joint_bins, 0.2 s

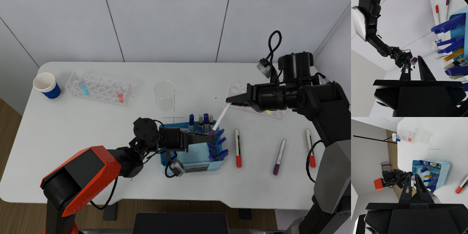R joints 8 111 -102 50 51 26, 354 -146 255, 23 82 -52, 11 -56 -82, 9. L joints -45 119 -54 -68 -45 119, 274 -91 204, -1 -100 1, 52 -2 -85, 18. Camera 5 -5 853, 45 1 -89, 1 -100 -1

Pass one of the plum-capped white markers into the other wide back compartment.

128 128 128 128 128 128 0 128 128 128 128 128 128 0
